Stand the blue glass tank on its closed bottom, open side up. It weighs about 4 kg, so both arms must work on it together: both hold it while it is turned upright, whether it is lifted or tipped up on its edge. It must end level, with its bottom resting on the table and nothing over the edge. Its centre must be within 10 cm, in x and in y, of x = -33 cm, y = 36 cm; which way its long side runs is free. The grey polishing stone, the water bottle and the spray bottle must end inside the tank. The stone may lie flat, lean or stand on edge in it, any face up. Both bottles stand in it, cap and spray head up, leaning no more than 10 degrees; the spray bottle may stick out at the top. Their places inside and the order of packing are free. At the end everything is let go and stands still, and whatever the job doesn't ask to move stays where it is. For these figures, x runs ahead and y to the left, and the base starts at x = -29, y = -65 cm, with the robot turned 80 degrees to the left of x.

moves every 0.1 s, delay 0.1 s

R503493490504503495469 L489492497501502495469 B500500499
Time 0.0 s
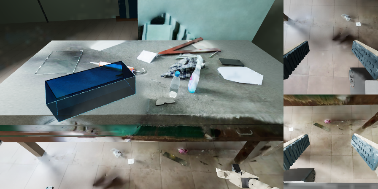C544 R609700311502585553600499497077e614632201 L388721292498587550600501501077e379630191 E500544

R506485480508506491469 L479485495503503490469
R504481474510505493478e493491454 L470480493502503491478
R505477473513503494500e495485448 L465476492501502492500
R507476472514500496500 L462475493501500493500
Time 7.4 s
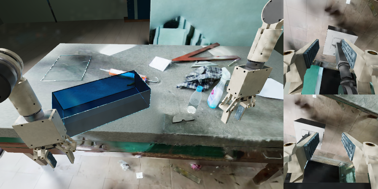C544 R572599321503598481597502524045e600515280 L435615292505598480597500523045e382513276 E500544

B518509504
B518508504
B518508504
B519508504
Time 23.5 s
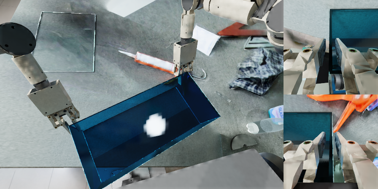C567 R563638325522588459588501548019e582542313 L454633266530578445588500547019e393549264 E486569

R501501498499500499500 L502500497
R501500498 L501500498499500500500
R501501498 L501501498498500500500
R501500499499500500500 L502501498
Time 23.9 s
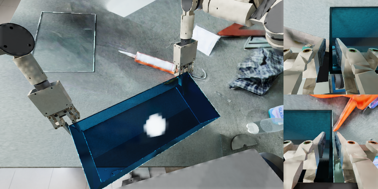C567 R563638324523588458588500548019e582543313 L454633265530577444588500548019e392552264 E486569

R501500498 L501500498
R501501498499500499500 L501500497499499499500
R501500498 L501500498
hold
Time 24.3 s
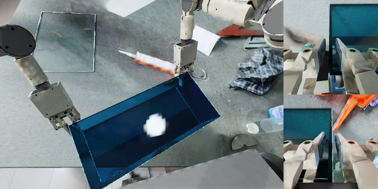C567 R563638323524587456588500548019e582544313 L455633264531576443588500548019e392552264 E486569

R501499500499500500487 L500500499499500500487
R501500500499500500487 L500500499500500500487
R500501500500500500494 L501500500500500500494
Le500505500
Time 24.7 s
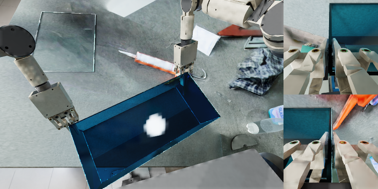C567 R564638323524586456588500548005e582545313 L455633264531576443588500548005e392553264 E486569

hold
hold
hold
hold
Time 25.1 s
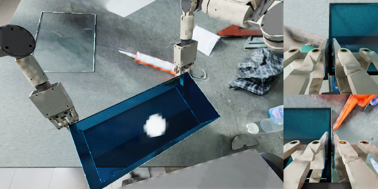C567 R564638323524586456588500548005e582545313 L455633264531576442588500548005e392554264 E486569

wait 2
R500500500500500500496 L500500500500500500496
hold
R500498499501500501500 L499499501501500501500
R500496499502501501497 L498497503502501501497
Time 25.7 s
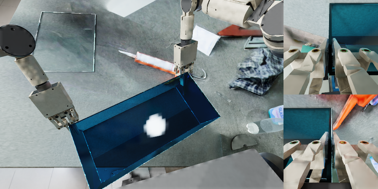C567 R564638323523587457588500548005e583543313 L455633264531576443588500548004e392553264 E486569

R501493499502502502497 L496494506503502501497
R501491498504502502497 L496492508504503502497
R501488498506503503497 L495488512505504503497
R502485499506505504497 L494486514507504503497
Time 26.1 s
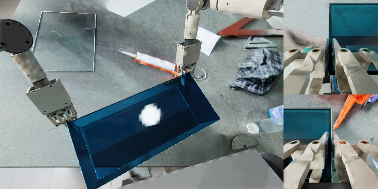C567 R564635322519590461590500544005e589533313 L453630268526580446590500543005e393549264 E486569

R503483499507505503497 L495485516508504503497
R503483499508504503497 L495485517508505504497
R506483500508504504497 L497485518508505504497
R507484501508505504497 L499485519508504503497
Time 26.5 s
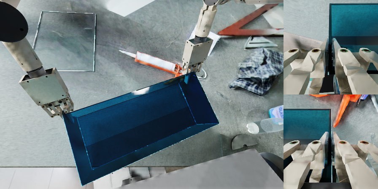C567 R566628322511595471593501537005e599520310 L451624275517587455593500536005e397542264 E486569

R509484502508504503497 L503486519508504503497
R512484503508504502497 L506486520508504503497
R513485503508504503497 L507486520509504503497
R513486503508504503497 L507486519509504503497
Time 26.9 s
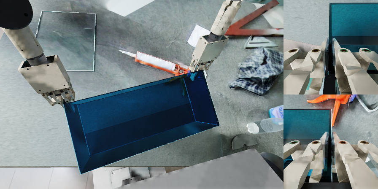C567 R570622323505598482595501530005e609509305 L453618284511593465595500530005e404536264 E486569

R513486503508504502497 L508486519508503502497
R513486503508503502497 L509487518508503502497
R513486503509503502497 L509488517509504502497
R513487502509503502497 L509488517509504502497
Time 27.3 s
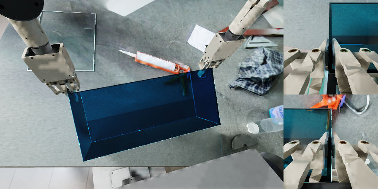C567 R576616324501600495597500525005e618501298 L456613292506597477597500524005e411532263 E486569

R510490502506502502497 L507491512506502502497
R506493501504501501497 L504494506504501501497
R504495501503501501497 L503495505503501501497
R504495501503501501497 L503495506503501501497
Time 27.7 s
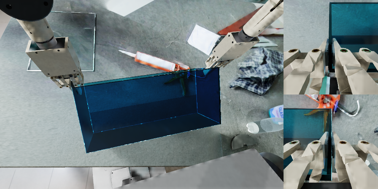C567 R579614325499600502598501522005e623496293 L459610296503599484598500521005e414530262 E486569

R504495501503501500496 L503496505503501501497
R503496501503501500496 L502496504
R502497501 L501497502502500500497
R502497501 L501498502
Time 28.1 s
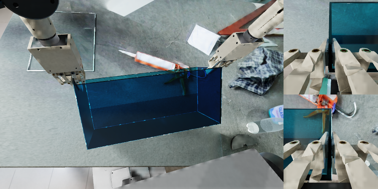C567 R581612325499600505598500520005e624494291 L460609297503599487598500520005e416529261 E486569

R502497501502500501497 L501497503502500501497
R502496501 L502497503
R502496501502500500497 L501497503502500500497
R502497501 L501497503
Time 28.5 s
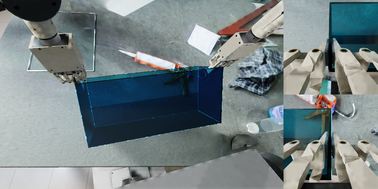C567 R582612325498600507598501519005e625494290 L461608298502599489598500519005e417528261 E486569

R502497500502500500497 L501497503502500501497
R501497500 L501498502
R501498501 L501498502
R501498501502500501497 L501497502502500500497
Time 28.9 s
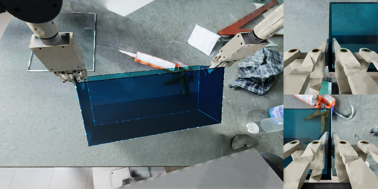C567 R582611325498600509598500519005e626493289 L461608300501600491598500519005e417527261 E486569

R502497500 L501497502
R502497500 L500498501
R501498501501500500496 L501498501501500500497
R501498501 L501497502502500501497
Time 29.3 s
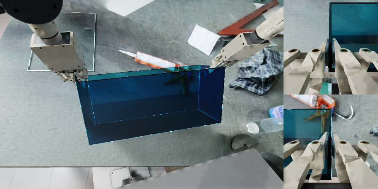C567 R583611325497599511598501518005e627492288 L461607300501600492598500518005e417527261 E486569

R502497501502500500496 L501497503
R502497501 L501498502
R501497501502500500497 L501498502502500500497
R501498500 L500498501
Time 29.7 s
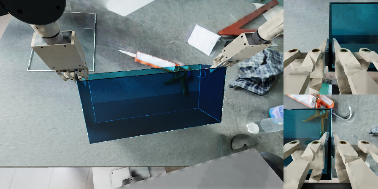C567 R584610326497599513598500518005e627492287 L462607301501600494599500517005e418527260 E486569

hold
hold
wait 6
R500498501500500500506 L500499501500499500506
R499498501
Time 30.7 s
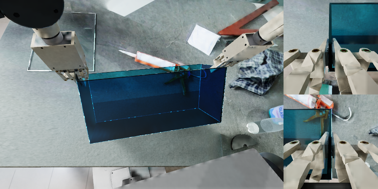C567 R584610326497599513598500517005e627491286 L462607301501600495598500518005e417526260 E486569

R499498498 L501498498
R500497496 L501497496
R501495492499499500500 L501495492499500500500
R502494489498499500500 L502494489498500500500
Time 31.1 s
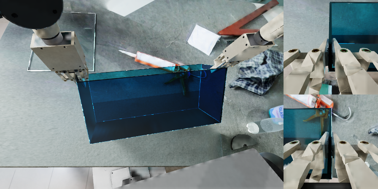C567 R584609324498599512598500518005e628491285 L462606299501600494598500518005e417525260 E486569

R502494489496500500500 L502495488497500499500
R502495489495500499500 L502496488496500499500
R501495489495500499500 L502496488496499500500
R502495489495500499500 L502496488495500499500
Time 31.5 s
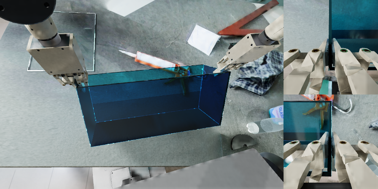C567 R585607318499600505598500518005e629491285 L463604294502599488598500518005e417525260 E486569

R502496489494500499500 L503496488494500499500
R502496489494500499500 L503497488495500499500
R502497489494500499500 L502497488495500499500
R501497488494500499500 L502497487495499499500
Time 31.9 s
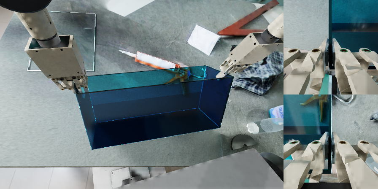C567 R586606313501600495598500517005e629491286 L464603288504598479598500517005e417526260 E486569

R501497489495499500500 L503498487496500499500
R502497489495500500500 L502498488496500500500
R502497488497500499500 L502498488496500500500
R502498489498499499500 L503498487
